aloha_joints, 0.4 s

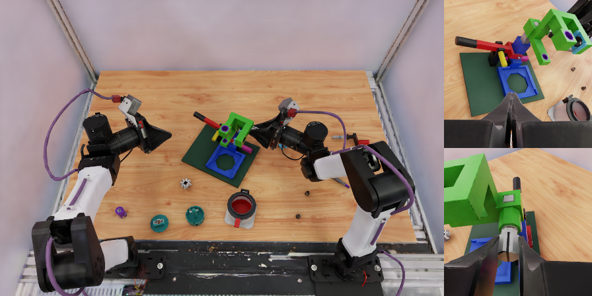R joints 18 104 39 68 -42 10, 378 -54 158, 49 87 3, 86 -49 -15, 21. L joints 7 69 38 12 58 -8, 324 199 214, 61 -77 -17, -67 -62 41, 0. Camera -172 22 954, 52 2 -86, 1 -100 -2
[0.131, 1.207, 0.666, 0.208, 1.006, -0.140, 0.00, 0.323, 1.812, 0.673, 1.184, -0.731, 0.172, 0.24]

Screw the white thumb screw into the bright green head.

[0.131, 1.207, 0.666, 0.208, 1.006, -0.140, 0.00, 0.265, 1.919, 0.757, 1.190, -0.808, 0.971, 0.09]
